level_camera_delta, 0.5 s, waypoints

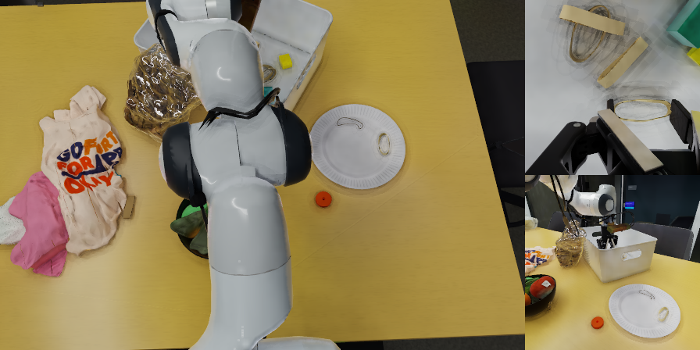R -113 983 761, 0 100 0, -25 0 -97, 56. Camera 1014, 0 92 40, 100 0 0

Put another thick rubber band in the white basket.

R500498500500500499466
